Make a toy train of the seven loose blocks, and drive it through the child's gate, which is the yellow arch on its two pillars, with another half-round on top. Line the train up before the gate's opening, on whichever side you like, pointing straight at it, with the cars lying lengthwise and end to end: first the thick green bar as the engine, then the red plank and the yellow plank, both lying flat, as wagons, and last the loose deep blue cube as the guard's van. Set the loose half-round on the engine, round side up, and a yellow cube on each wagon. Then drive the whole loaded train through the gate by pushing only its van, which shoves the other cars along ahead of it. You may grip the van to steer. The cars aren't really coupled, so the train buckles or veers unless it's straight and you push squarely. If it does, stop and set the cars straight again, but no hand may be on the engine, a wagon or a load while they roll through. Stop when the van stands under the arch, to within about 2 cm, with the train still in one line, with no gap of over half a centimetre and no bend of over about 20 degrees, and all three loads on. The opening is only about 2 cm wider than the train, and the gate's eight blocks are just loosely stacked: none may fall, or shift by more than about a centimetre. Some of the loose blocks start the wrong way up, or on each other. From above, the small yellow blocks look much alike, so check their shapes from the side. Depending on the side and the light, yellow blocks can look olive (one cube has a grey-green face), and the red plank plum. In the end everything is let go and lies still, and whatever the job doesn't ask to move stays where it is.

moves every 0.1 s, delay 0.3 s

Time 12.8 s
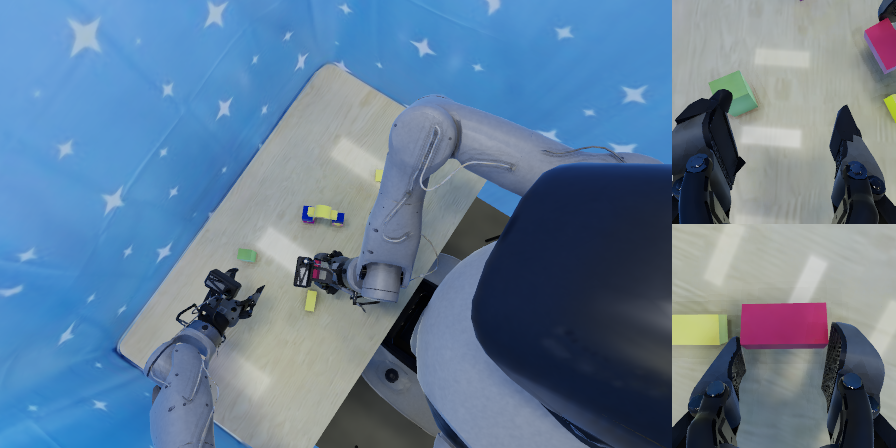C580 R484749265442581508516501599056e534643313 L445729260540558571587501450063e455636173

R503512496e495503488
R501508499e494498489
R499504500
R499502501501500501514 L497494503496506502500
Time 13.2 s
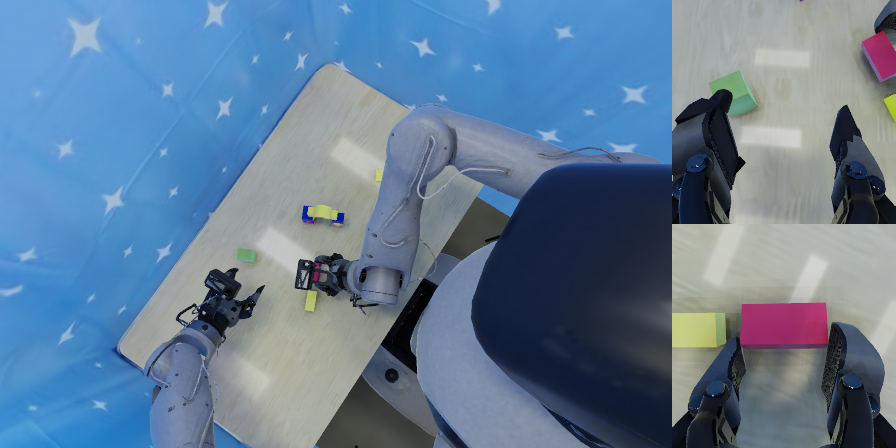C580 R485755263442581508516502599056e534645310 L445729260540558571587501450063e455636173

R500501500500500500509 L494488505493512504500e496487524
R502490499500500499506 L486478513491518508492
R502477499 L483475513488523512492
R493460507500500502489e500464509 L481470518488524515495
